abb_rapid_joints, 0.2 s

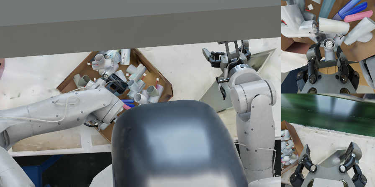R joints -90 -78 93 -125 -78 -4 63, 453 -251 205, 79 10 -60, 15 -99 3, 121. L joints 21 -52 8 -109 27 34 -76, 285 156 61, 2 12 -99, -66 -74 -11, 48. Camera 126 32 1257, 18 -1 -98, -8 -100 0
T_ROB_R: MoveAbsJ [-89.9,-78.5,92.7,-125.5,-77.8,-3.6,63.2], vmax, fine, tool0;
T_ROB_R: g_MoveTo 120.6;
T_ROB_L: MoveAbsJ [21.0,-51.7,8.4,-109.0,27.1,34.4,-75.9], vmax, fine, tool0;
T_ROB_L: g_MoveTo 48.0;

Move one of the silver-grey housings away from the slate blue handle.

T_ROB_L: MoveAbsJ [21.1,-51.9,8.6,-108.7,27.2,34.3,-75.5], vmax, fine, tool0;
T_ROB_L: g_MoveTo 18.4;
